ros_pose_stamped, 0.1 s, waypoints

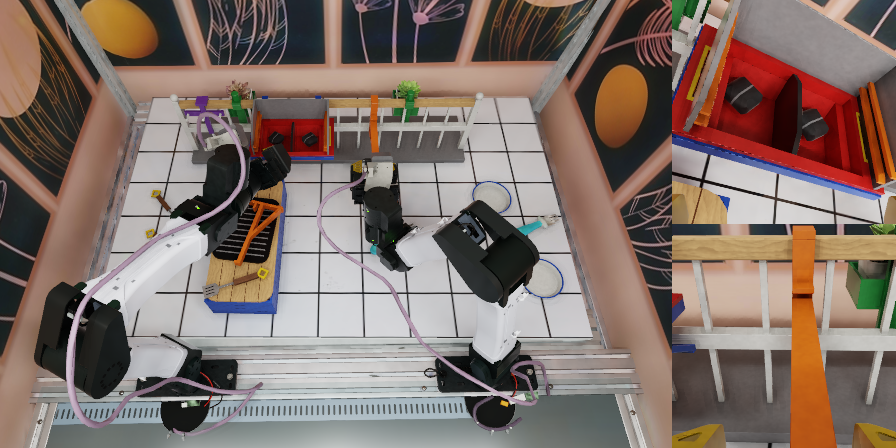R 428 -88 141, 100 1 -9, 1 -100 1, 48. L 389 145 224, 88 -21 -42, 3 -86 51, 70. Camera -164 1 945, 48 0 -88, -1 -100 0
right_pose: {position: {x: 0.4277, y: -0.0881, z: 0.1415}, orientation: {x: 0.737, y: 0.008, z: 0.676, w: 0.000}}
right_gripper: {position: 0.0480}
left_pose: {position: {x: 0.3891, y: 0.1452, z: 0.2241}, orientation: {x: 0.829, y: 0.147, z: 0.494, w: 0.217}}
left_gripper: {position: 0.0701}

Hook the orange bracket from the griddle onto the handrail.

right_pose: {position: {x: 0.3899, y: -0.0977, z: 0.1508}, orientation: {x: 0.732, y: -0.003, z: 0.681, w: 0.000}}
right_gripper: {position: 0.0482}
left_pose: {position: {x: 0.3823, y: 0.1645, z: 0.1944}, orientation: {x: 0.885, y: 0.250, z: 0.328, w: 0.217}}
left_gripper: {position: 0.0712}
